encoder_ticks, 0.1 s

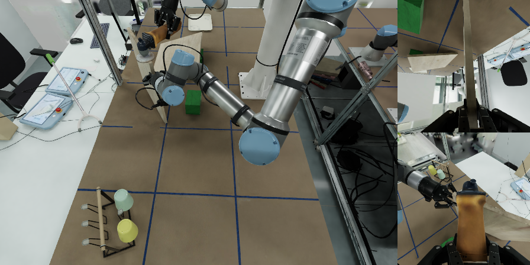R joints 41 -7 76 -90 111 19, 572 206 483, 28 41 -87, 79 -61 -2, 55. L joints -67 -110 -109 15 124 -36, 625 338 366, 46 -82 -34, 87 49 0, 18. Camera 374 1121 1000, 3 -57 -82, -100 -3 -1
2519,1964,2910,1025,3310,2259,55,1288,795,803,2220,3455,1638,18

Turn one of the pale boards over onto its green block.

2499,1988,2887,1022,3296,2267,14,1288,795,803,2220,3455,1638,0
